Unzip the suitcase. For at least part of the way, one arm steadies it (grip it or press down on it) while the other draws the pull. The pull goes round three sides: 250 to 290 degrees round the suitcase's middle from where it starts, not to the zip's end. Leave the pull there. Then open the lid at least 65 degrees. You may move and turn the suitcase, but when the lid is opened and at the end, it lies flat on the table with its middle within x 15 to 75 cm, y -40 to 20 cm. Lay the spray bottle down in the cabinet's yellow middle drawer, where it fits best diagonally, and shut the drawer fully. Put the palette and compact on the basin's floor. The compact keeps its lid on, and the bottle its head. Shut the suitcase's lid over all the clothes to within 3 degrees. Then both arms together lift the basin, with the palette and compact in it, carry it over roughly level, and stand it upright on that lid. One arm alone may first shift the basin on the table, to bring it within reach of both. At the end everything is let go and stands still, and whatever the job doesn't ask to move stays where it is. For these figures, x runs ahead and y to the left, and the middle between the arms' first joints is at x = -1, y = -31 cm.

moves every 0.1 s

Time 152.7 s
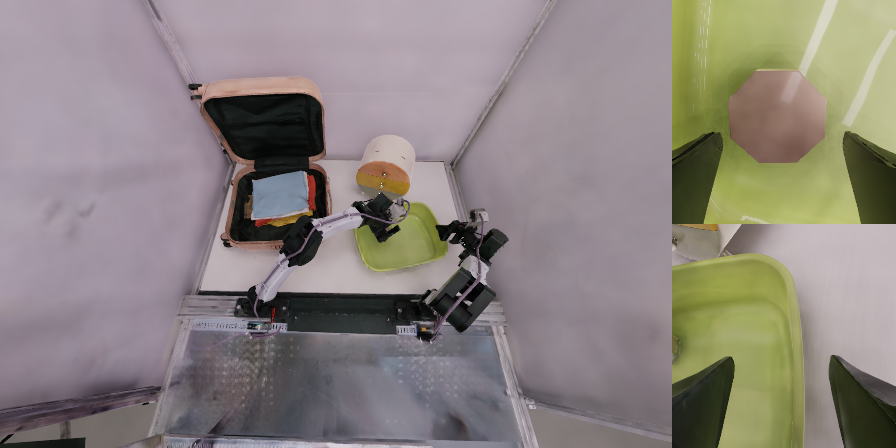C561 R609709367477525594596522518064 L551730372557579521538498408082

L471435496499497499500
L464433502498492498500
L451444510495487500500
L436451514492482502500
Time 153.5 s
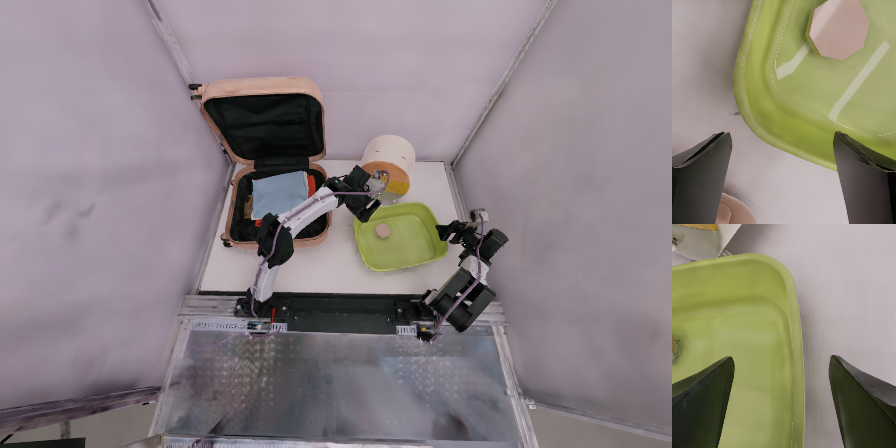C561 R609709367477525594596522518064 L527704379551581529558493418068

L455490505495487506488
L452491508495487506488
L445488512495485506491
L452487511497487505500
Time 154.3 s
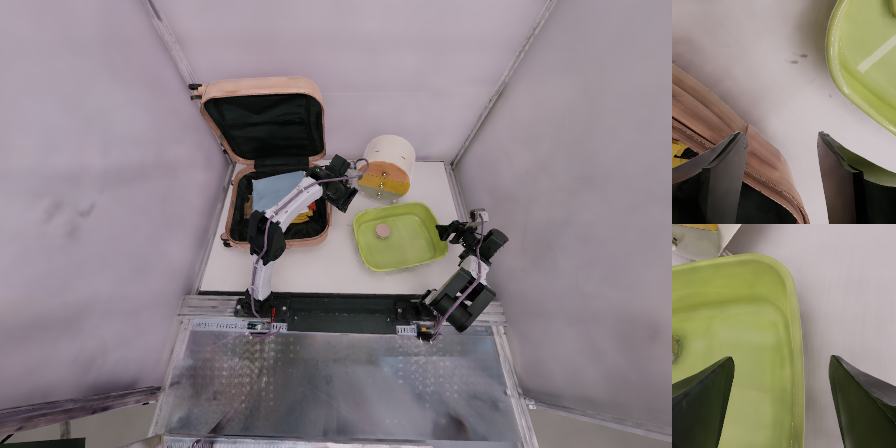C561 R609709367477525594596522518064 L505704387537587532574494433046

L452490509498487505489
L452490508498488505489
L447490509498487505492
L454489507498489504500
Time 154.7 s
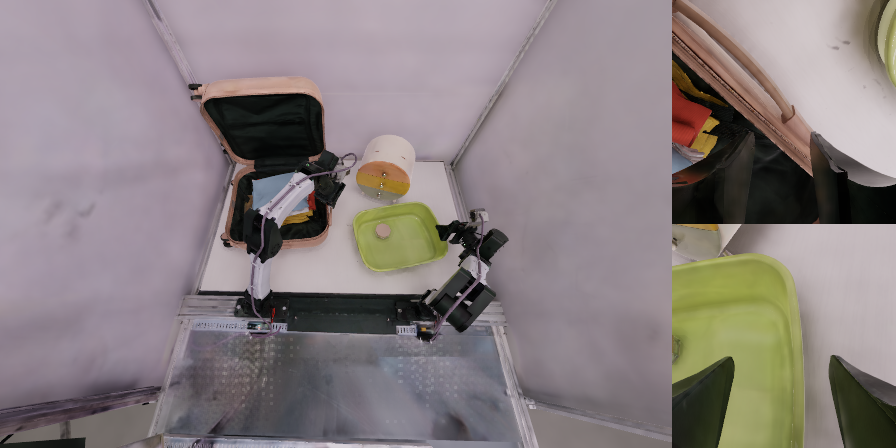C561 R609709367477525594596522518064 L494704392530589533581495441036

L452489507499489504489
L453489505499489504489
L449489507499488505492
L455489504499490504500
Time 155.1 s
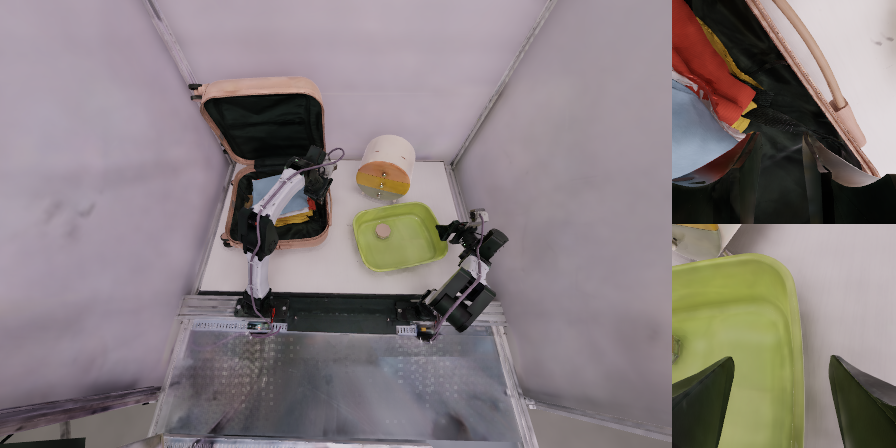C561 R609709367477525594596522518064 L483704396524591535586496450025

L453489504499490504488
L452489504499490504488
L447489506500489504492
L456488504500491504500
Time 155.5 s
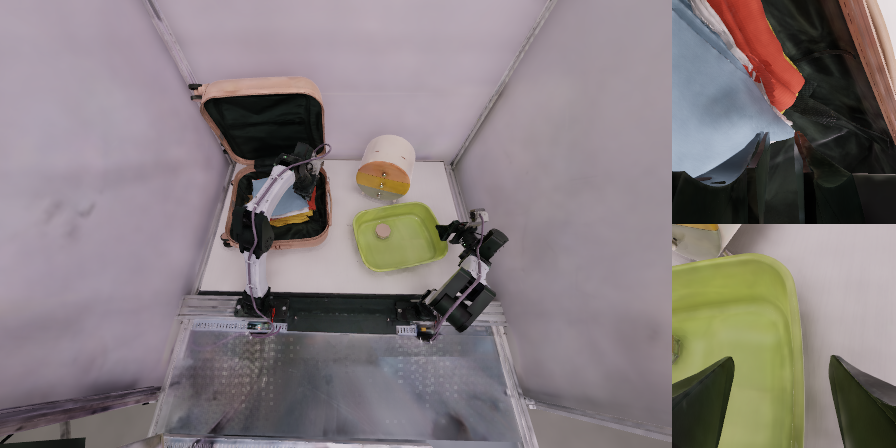C561 R609709367477525594596522518064 L471705399518592535591498459014

L455488503501491504493
L455488502501491504493
L449488504501490504495
L455488502501492503500
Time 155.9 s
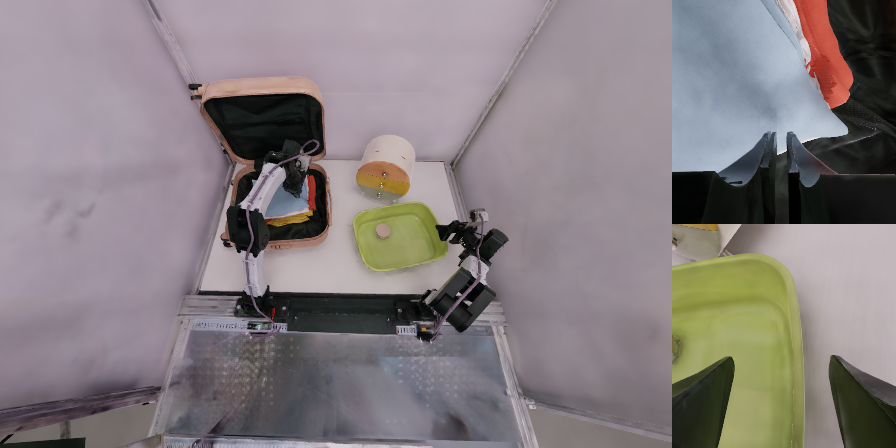C561 R609709367477525594596522518064 L460705403513592537595500467004

L453487501501491504496
L454487500502492504500
L450487501502490503500
L457487500502492503500
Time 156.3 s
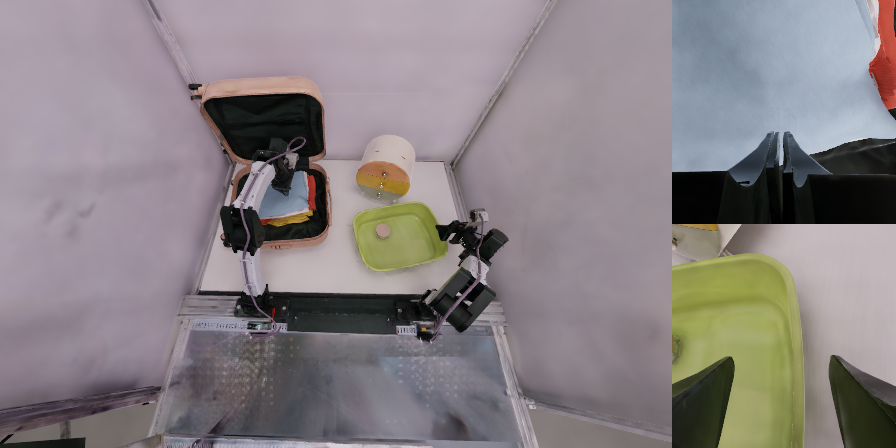C561 R609709367477525594596522518064 L448705405508592538597501476000

L454487500503491503500
L455487501503492503500
L450486502504491503500
L457486501504492503500
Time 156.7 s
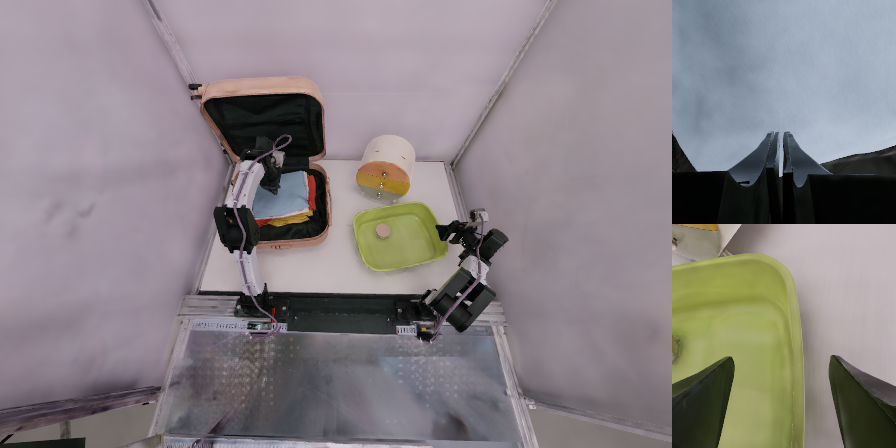C561 R609709367477525594596522518064 L436705406504592539599503485000

L456487503505491503500
L457487504505492503500
L451488506506491503500
L457488504505492502500
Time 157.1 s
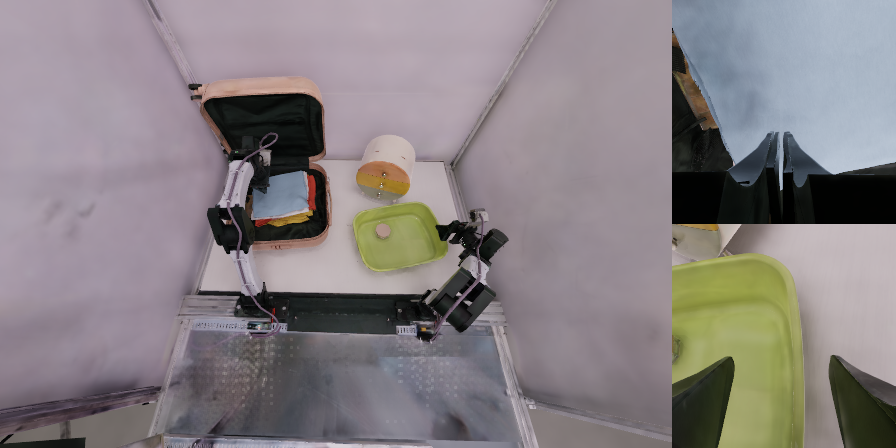C561 R609709367477525594596522518064 L424704408499591541600504493000

L456492507506492502500
L458496509505492503500
L456499511505492503500
L460501509504493503500
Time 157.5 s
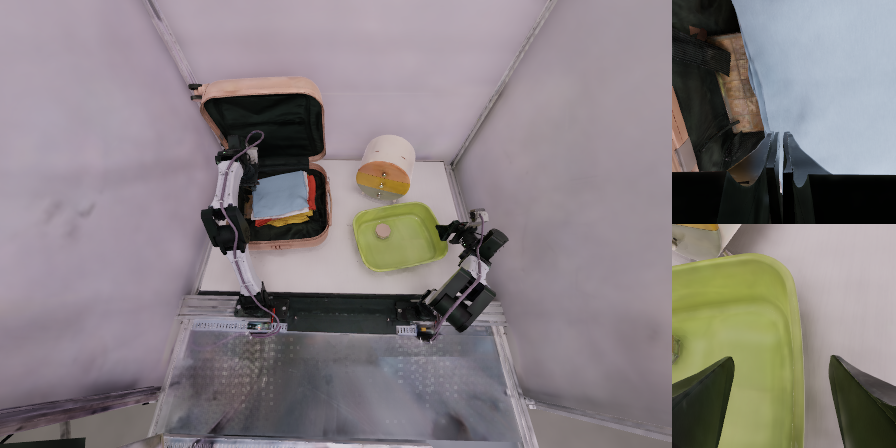C561 R609709367477525594596522518064 L413703410495589545600505502000

L466509509502495502500
L474514509500497502500
L479516509500498501500
L480515508
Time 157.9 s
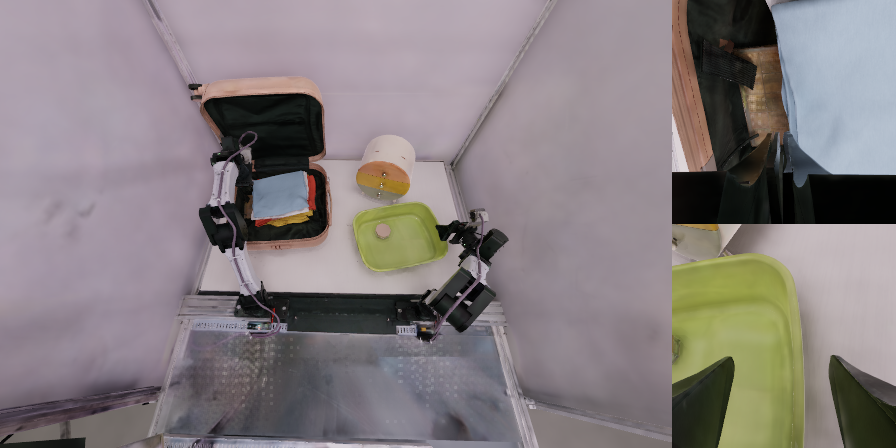C561 R609709367477525594596522518064 L407707413493589546600506505000

L480511506500497501500
L482508505
L484507505
L485507504
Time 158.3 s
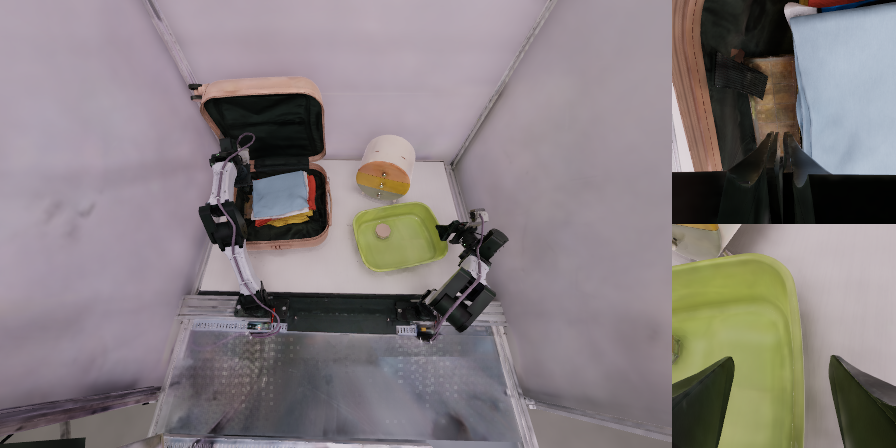C561 R609709367477525594596522518064 L404709415492589546600506507000

L485507504
L485507503500498501500
L487505502
L489503501
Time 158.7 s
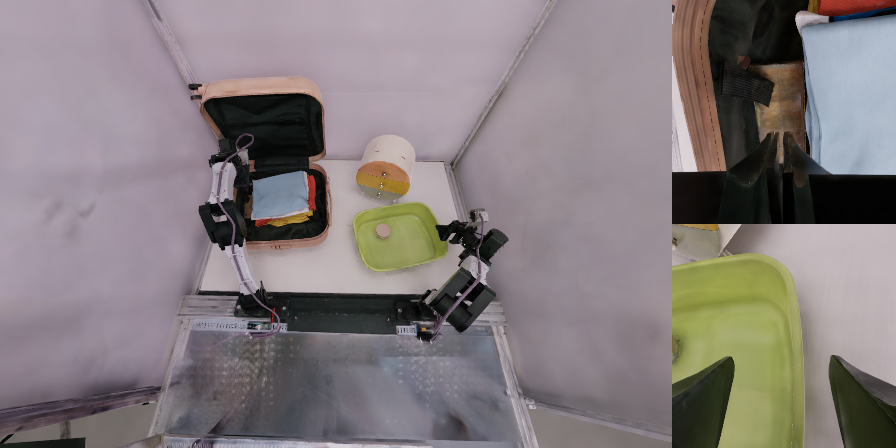C561 R609709367477525594596522518064 L403711416491589546600506507000

L491501500
L491500500
L491501500
L491501499
L491501499
L491502499
L491502499
L491502499
L491502499
L491502499
L491502499
L492501499
L494501499
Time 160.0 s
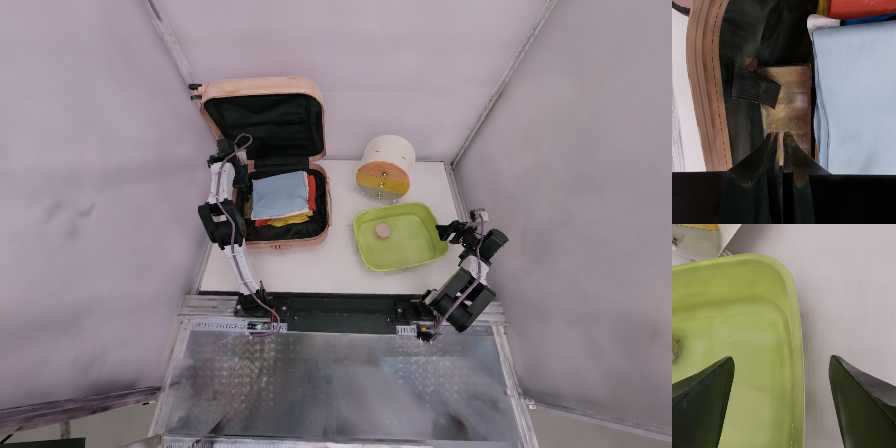C561 R609709367477525594596522518064 L401711416490588546599506509000

L498500499
hold
hold
L499509511498500503500
L498518523496500505500
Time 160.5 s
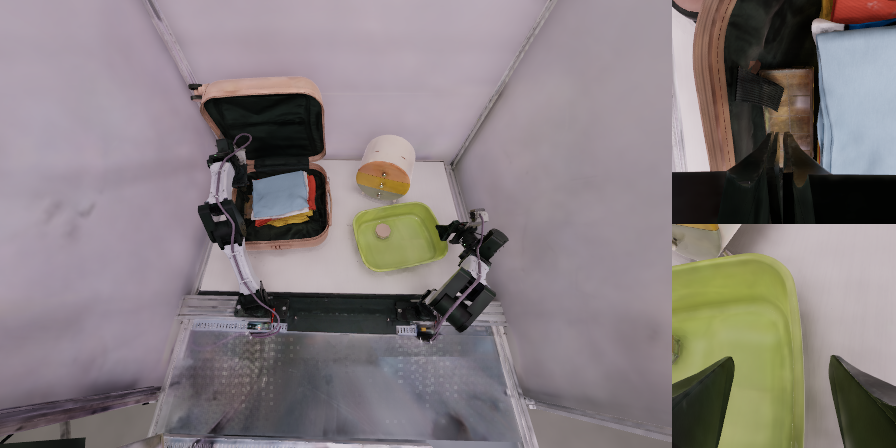C561 R609709367477525594596522518064 L400711418490588547599507509000

L498522526495500505500
L499535516492500505500
L504541505491501504500
L506529500493501503500
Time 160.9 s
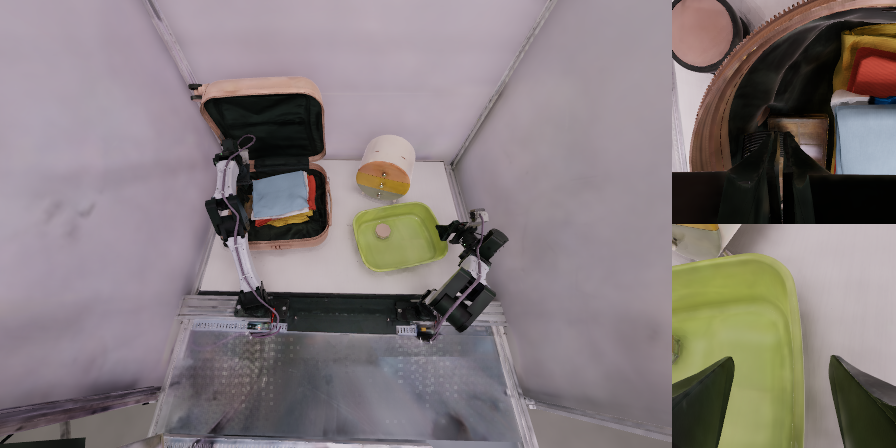C561 R609709367477525594596522518064 L397722425486590542599511510000

L506528499496501502500
L504530499
L505530499
L505528497
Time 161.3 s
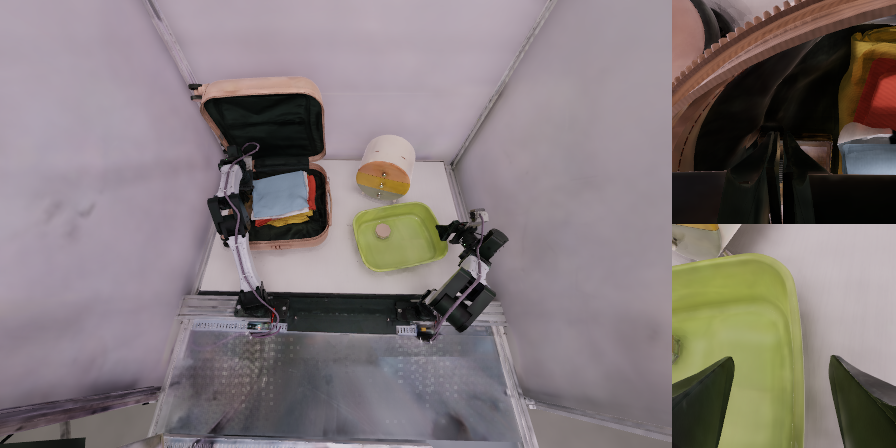C561 R609709367477525594596522518064 L397731425486591539599512509000

L505520500
L505519501
L505514498
L504513495
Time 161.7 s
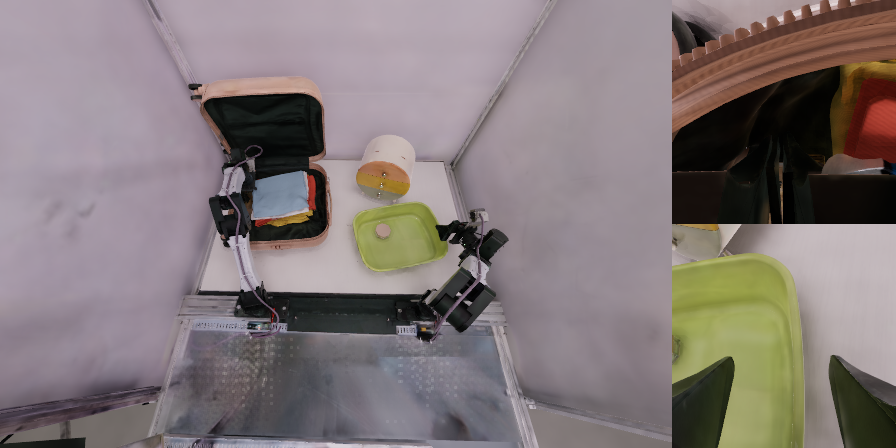C561 R609709367477525594596522518064 L399734427486589542599512508000

L503511487
L503511480
L503511474497499501500
L504511467495499500500
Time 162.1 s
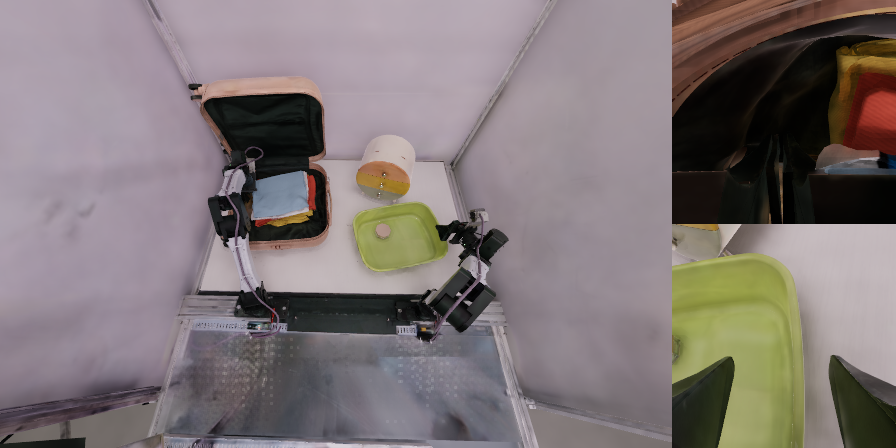C561 R609709367477525594596522518064 L399734426485587546599513508000

L504512461494499500500
L503513457493499500500
L503514448490499499500
L504515441488499499500
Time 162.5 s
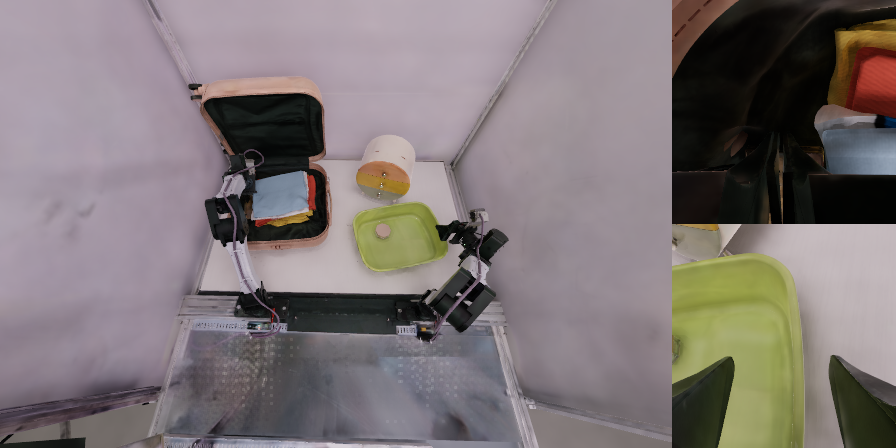C561 R609709367477525594596522518064 L399732423483583553599514509000

L504518433485499498500
L504519431484499498500
L504517438487500498500
L505516442489500498500
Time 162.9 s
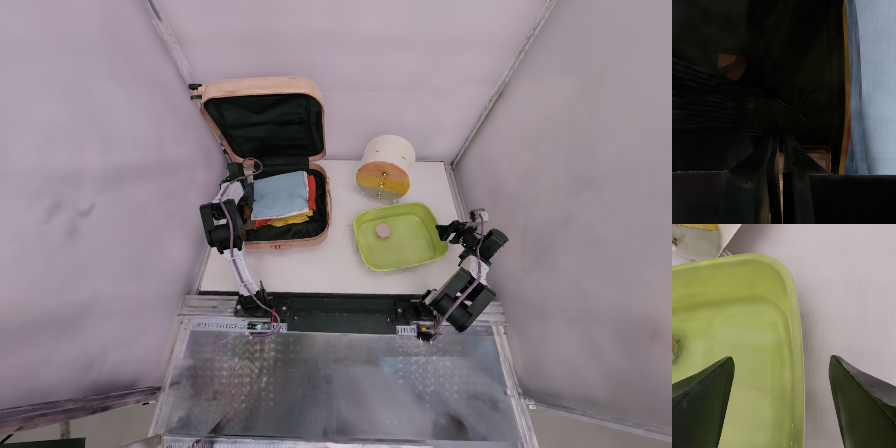C561 R609709367477525594596522518064 L399733410483586549599514509000

L506516442489500498500
L506515444490500498500
L506514445491500498500
L506514445491500498500
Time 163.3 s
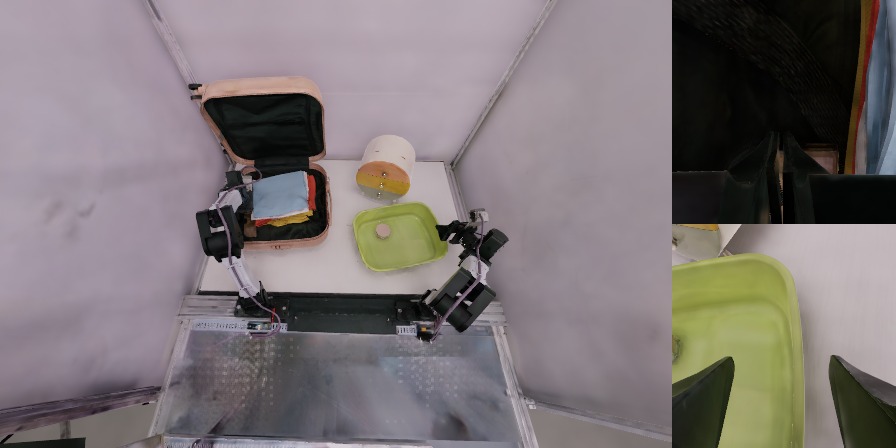C561 R609709367477525594596522518064 L399734401483586548598515509000

L505513455491500498500
L506513461490500498500
L506499467487500497514
L505484472487499497505
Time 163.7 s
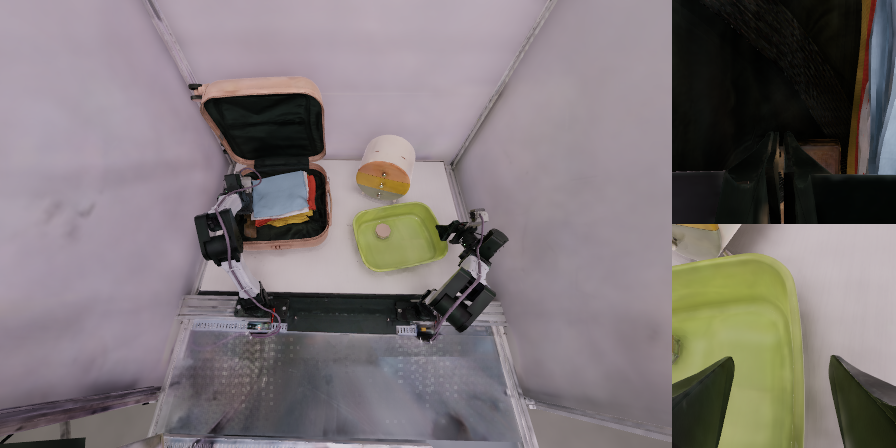C561 R609709367477525594596522518064 L399732399482584551598515509004

L510471460489496496519
L516464448492493495512
L519464442498490495537
L520468443502488495525
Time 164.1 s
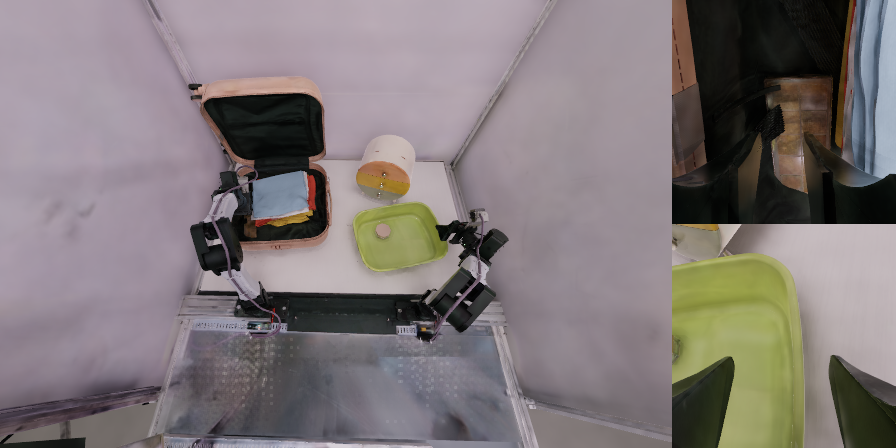C561 R609709367477525594596522518064 L402722389483587547598512513034

L519480447502488495517
L515494460500490495500
L513498466499491496525
L511499470499492497525
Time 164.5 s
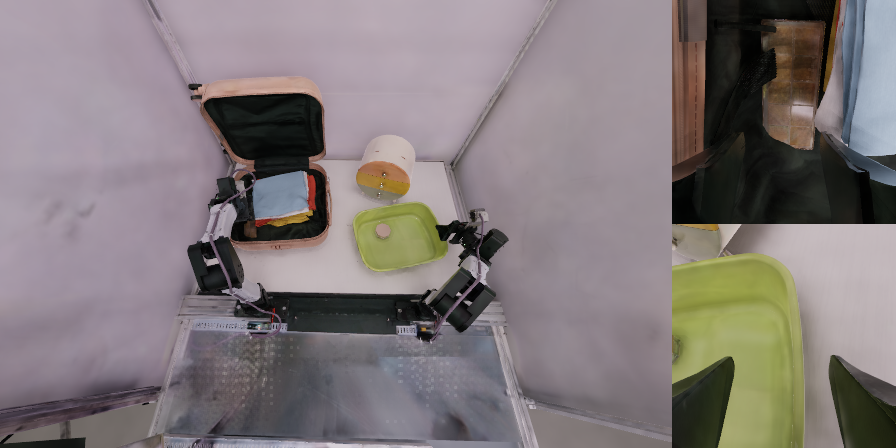C561 R609709367477525594596522518064 L405717379482585549597508521058

L511498470499493497518
L510496472500493498500
L509497475500494498500
L509500477499495498500
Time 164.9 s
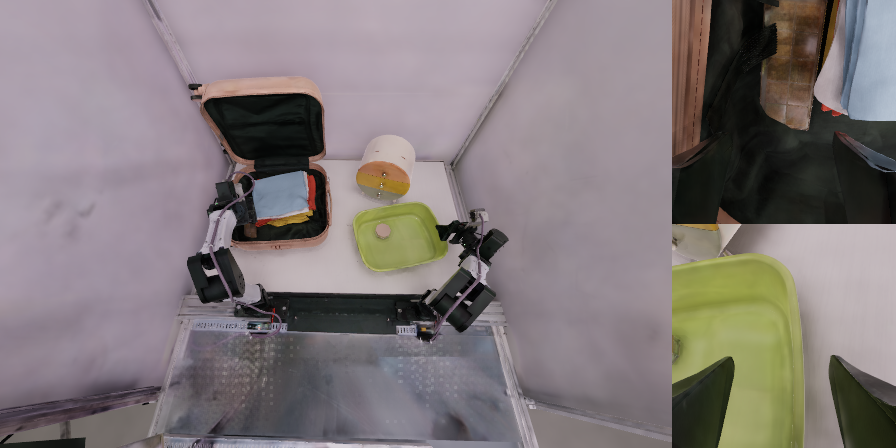C561 R609709367477525594596522518064 L406714375481584551596506526067

L509502478498496498500
L509502479498496498500
L509502479498496498500
L509503480498496499500
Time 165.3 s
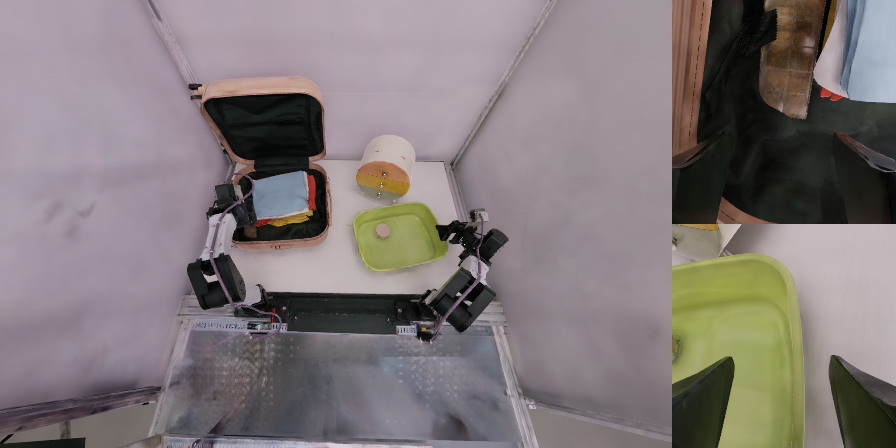C561 R609709367477525594596522518064 L407713372480584551596505529067

L508504483498497499500
L507505485497498499500
L506506487497498499500
L506506488497499499500
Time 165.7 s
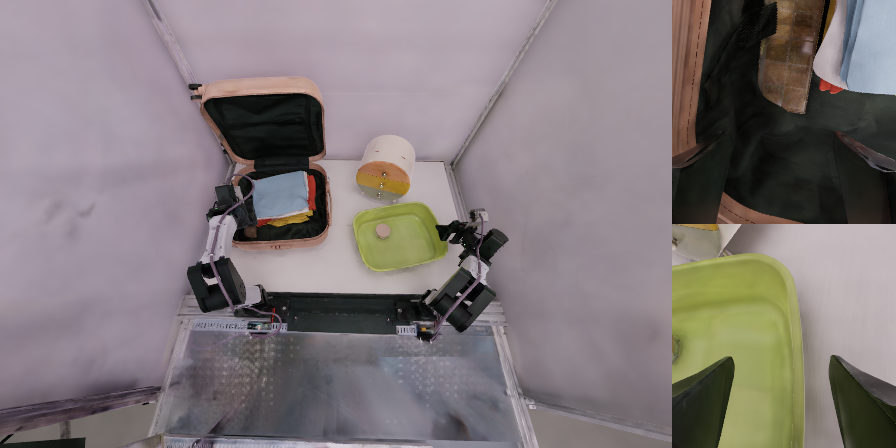C561 R609709367477525594596522518064 L408713371480584551595504530067

L506506488497499499500
L506506489497499499500
L506506488497499499500
L506506489497499499500
L506506489497499499500
L505506489497499499500
L505506489497499499500
L506506489497499499500
L505505489497499499500
L505506489497499499500
L505505489497499499500
L506505489
L506505489
L505505490
L505505490
L505505490
L505505490
L505505490
L505505490
L504503492
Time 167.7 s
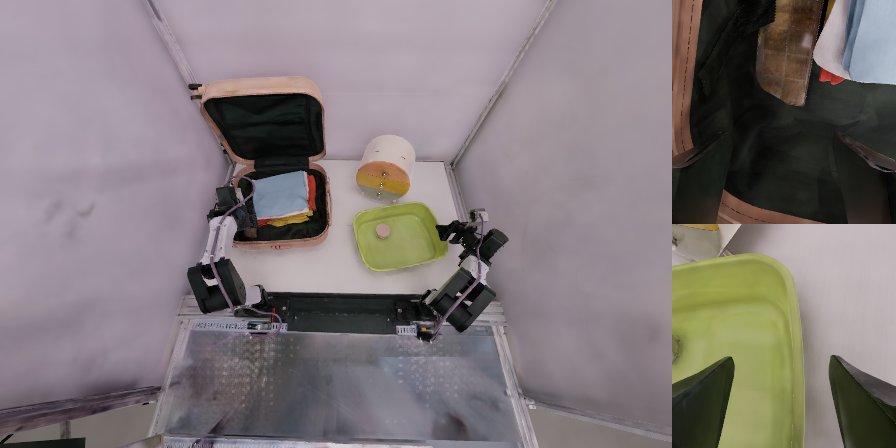C561 R609709367477525594596522518064 L409714369481585549595504530067

L503501496
hold
hold
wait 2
L498515502
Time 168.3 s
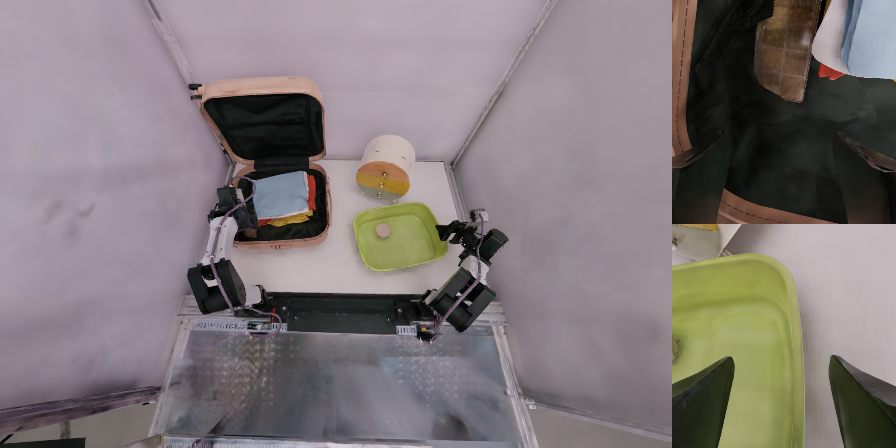C561 R609709367477525594596522518064 L409714368481585548595504531067

L495529505
L494538508500500501505
L492539513502500501505
L492525515503500501500
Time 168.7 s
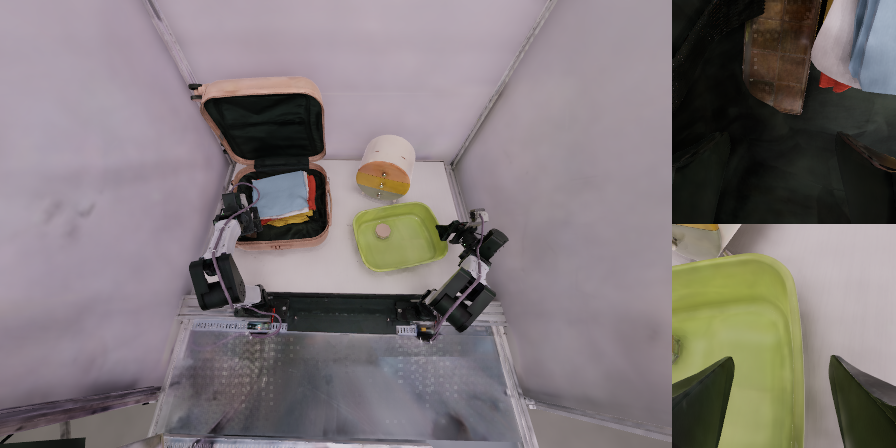C561 R609709367477525594596522518064 L410723369481585549595504530071

L492525508502499501505
L492527501
L492521500
L491522498497499501500
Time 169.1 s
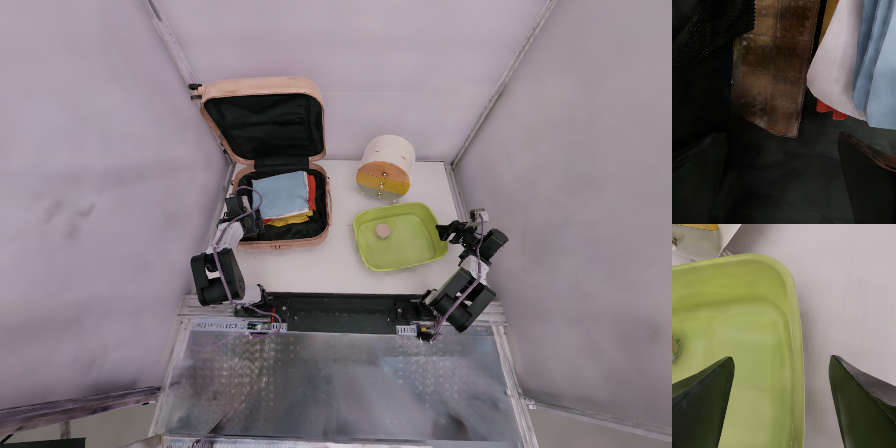C561 R609709367477525594596522518064 L410729371482584551596502529075

L491521497497499501500
L491522496497499502500
L491521496497499502500
L491519496497498502500
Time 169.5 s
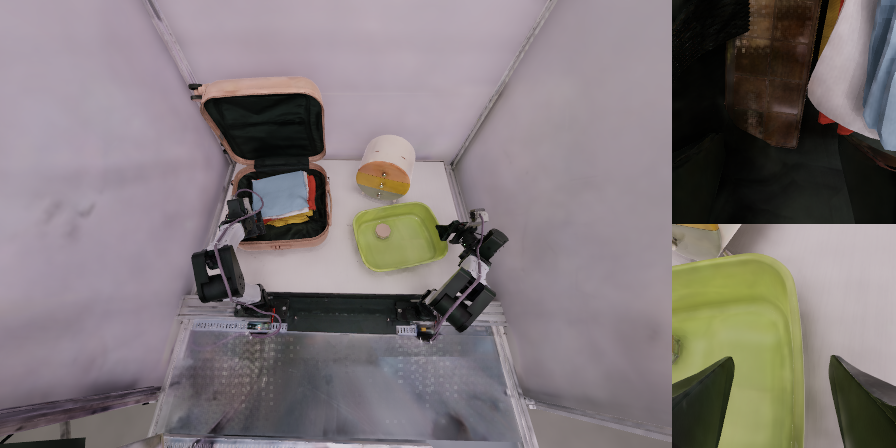C561 R609709367477525594596522518064 L410732371482584552596502529075

L491519495497498502500
L491519495497498502500
L492518494496498501500
L494518492495499500500
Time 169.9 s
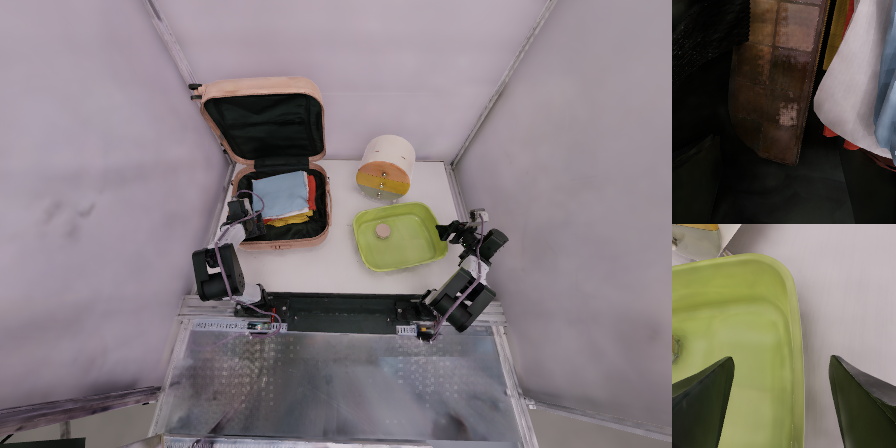C561 R609709367477525594596522518064 L409734372481583553595503530075

L495518491495499498500
L496517490495499498500
L497517490495499498500
L497516489494499498500
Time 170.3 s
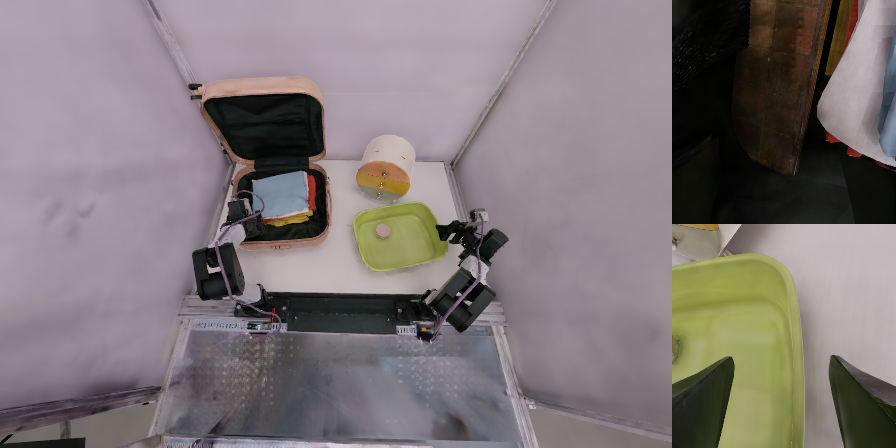C561 R609709367477525594596522518064 L409734373480582554595503530075

L497516489494499497500
L497516489494499497465
L497516489494500497464
L499517489494500497474
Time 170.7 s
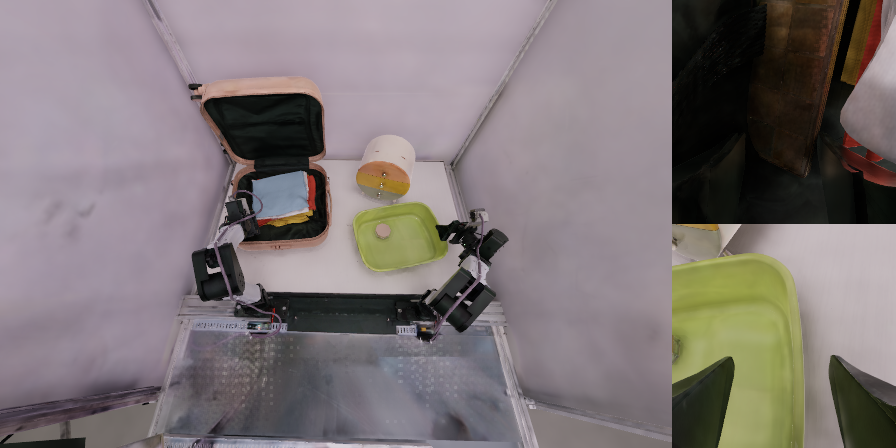C561 R609709367477525594596522518064 L406733373477581554595505532045

L505518488493501495494
L505518487492501495500
L505518488492501496500
L505518488492501496500
L505518488492501496507
L505518487492501496500
L505518487492501496500
L505518487492501496500
L504518487492501496500
L504518487492501496500
L504518487492501496500
L505518488492501496500
L505511488492501496514
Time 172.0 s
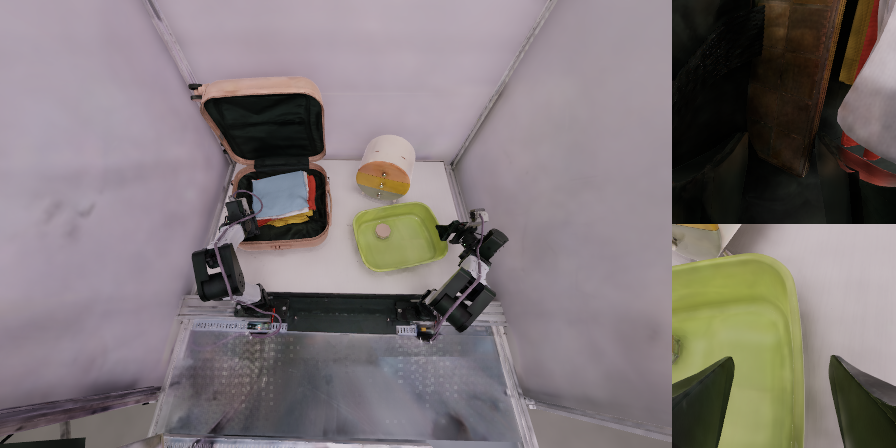C561 R609709367477525594596522518064 L406733373477581554595505532044

L505504488492501496507
L504498487493501496520
L503490490495501496512
L503486491497501496512
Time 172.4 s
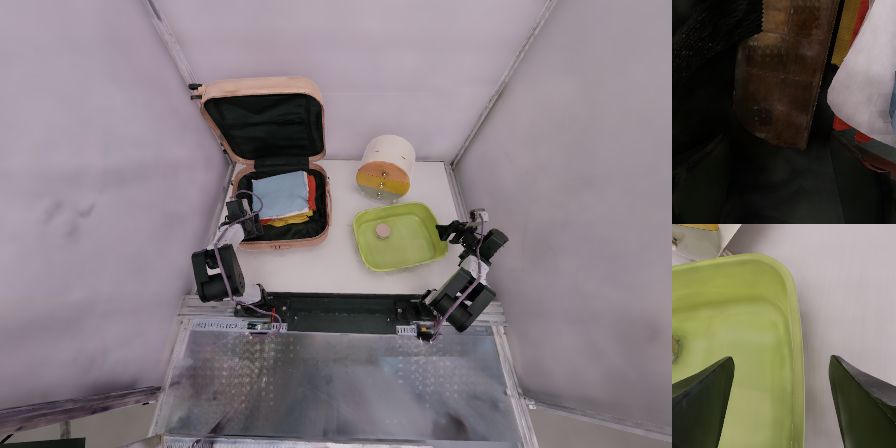C561 R609709367477525594596522518064 L409733371481584552595502530064

L499485489496500499500
L496488490497499500500
L494493491497499501500
L492496492496499501500
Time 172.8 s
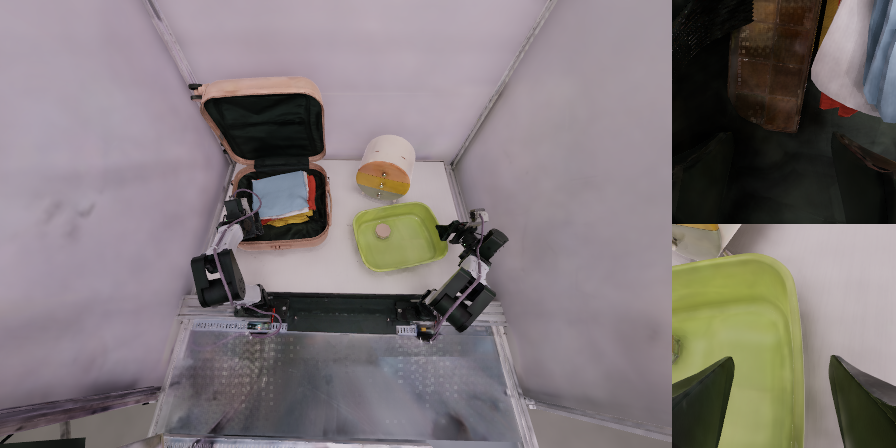C561 R609709367477525594596522518064 L410730370484584552596500529065

L492498493496498502500
L491498493496498502500
L491498494496498502500
L491498493496498502500
L491498493496498502500
L495496493496498502460
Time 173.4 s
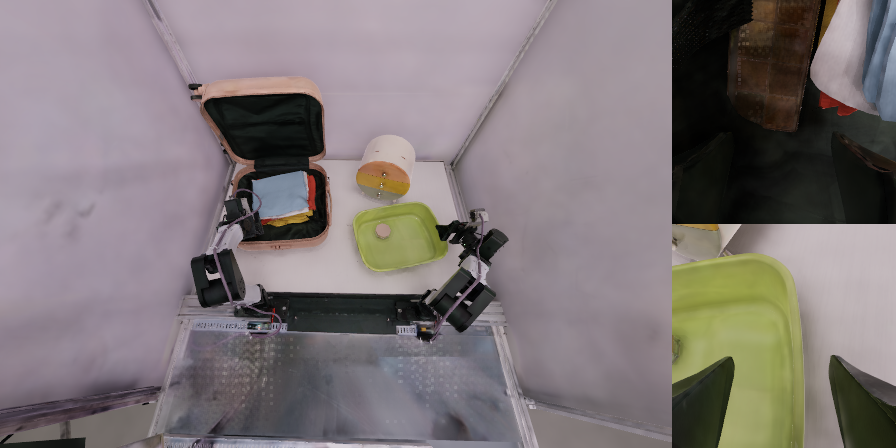C561 R609709367477525594596522518064 L410730369484584551596500529060

L499493492496498502460
L499492495498499502460
L498490501501499501472
L490492506501502508477
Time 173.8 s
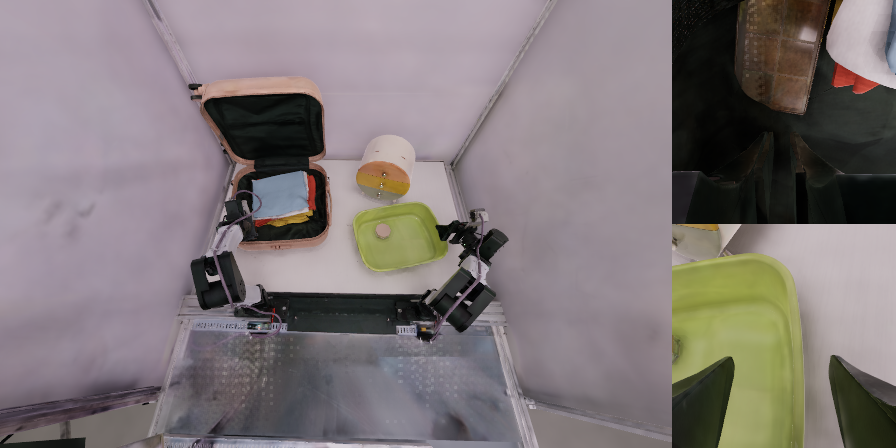C561 R609709367477525594596522518064 L410730366482586547595503531004

L482495507499505515491
L477496508498507520500
L476497510498508521500
L476499510498508520500
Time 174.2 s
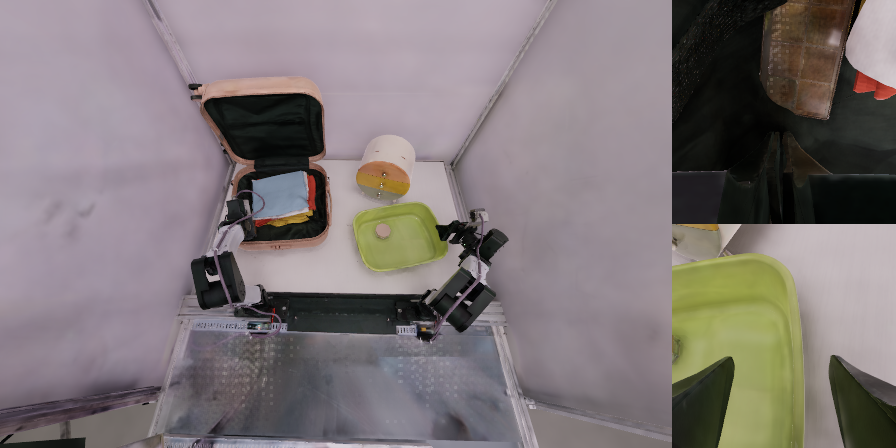C561 R609709367477525594596522518064 L405729366472584547595517526000

L482501509498506515500
L484502507498505513500
L486503506498505512500
L485504505498505512500
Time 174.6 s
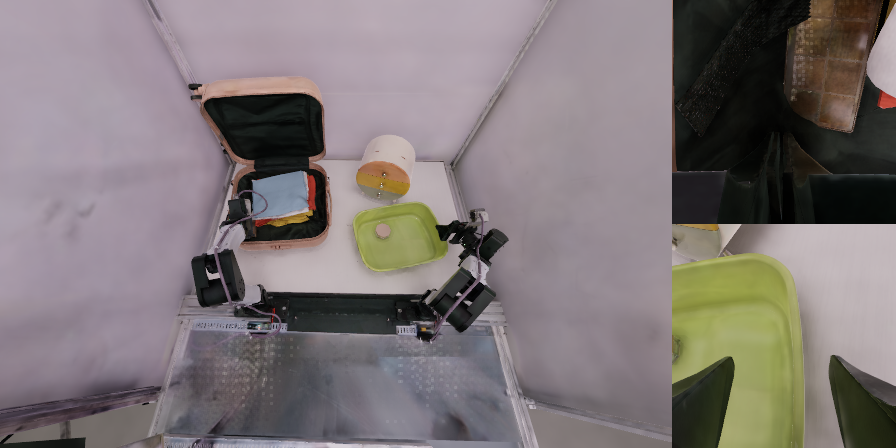C561 R609709367477525594596522518064 L402729367464581547593529522000

L485505505497505513500
L485504505497505513500
L489503506498505510500
L491502505499503507500
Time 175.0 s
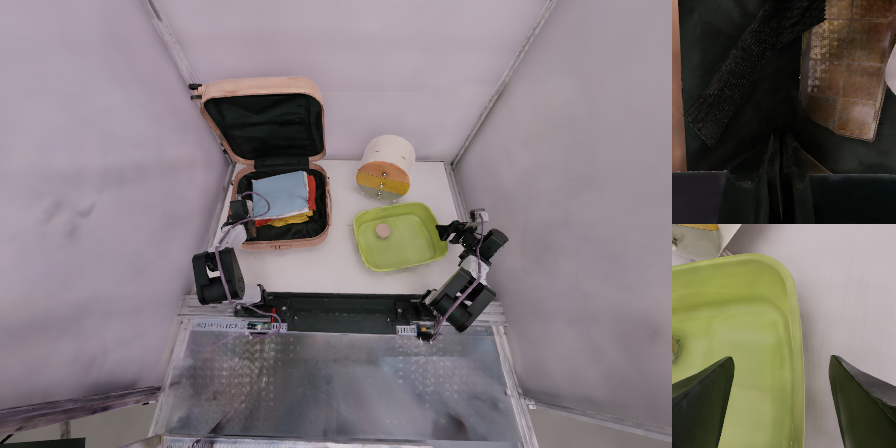C561 R609709367477525594596522518064 L399729368459579546591537518000

L493502505500502505500
L495502504500502503500
L496503503499501503500
L496503503
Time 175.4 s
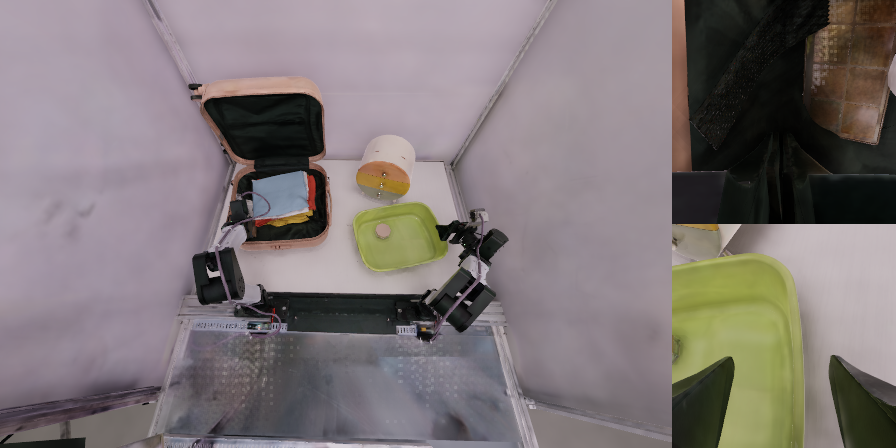C561 R609709367477525594596522518064 L399729368458578547591538517000

L496503503
L496503503
L496503503
L496503503
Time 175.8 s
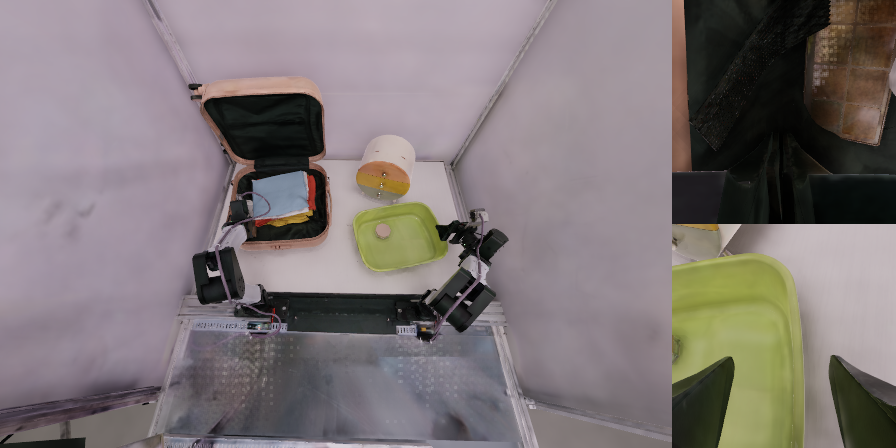C561 R609709367477525594596522518064 L398730368458578547590539517000

L497502503
L497500503
L498499502
L498498502
